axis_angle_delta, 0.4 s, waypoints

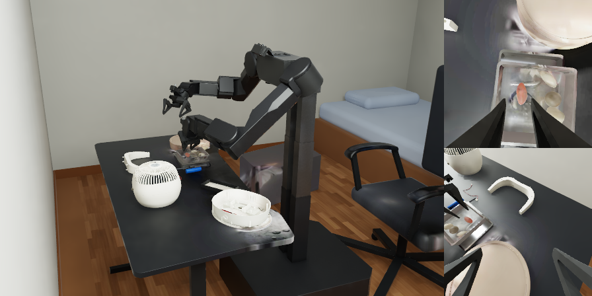R 374 -428 174, 61 50 -61, 63 -77 1, 99. L 367 -189 70, 7 -47 -88, -99 -12 -1, 34. Camera 908 1746 802, -32 -88 -34, -94 35 0

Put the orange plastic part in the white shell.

right position: 0.0 0.0 0.0; gripper: 9.9
left position: -0.2 -0.1 -0.7; rotation: 0.21 0.97 -0.07 0.8; gripper: 3.5
